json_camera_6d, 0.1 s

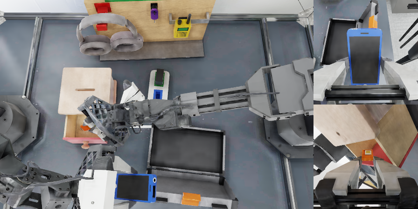R -193 62 689, -71 21 68, 58 71 39, 19. L -55 167 488, 73 23 64, -3 95 -30, 52. Camera 792, 1 -30 -96
{"right": {"position": [-0.193, 0.062, 0.689], "rotation": [0.402, -0.669, 0.625, 0.583, 0.713, 0.388], "gripper": 0.019}, "left": {"position": [-0.055, 0.167, 0.488], "rotation": [0.681, -0.198, -0.705, -0.033, 0.953, -0.300], "gripper": 0.052}}

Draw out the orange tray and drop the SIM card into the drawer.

{"right": {"position": [-0.196, 0.061, 0.686], "rotation": [0.401, -0.665, 0.630, 0.578, 0.718, 0.389], "gripper": 0.004}, "left": {"position": [-0.055, 0.167, 0.488], "rotation": [0.681, -0.197, -0.705, -0.033, 0.954, -0.299], "gripper": 0.036}}
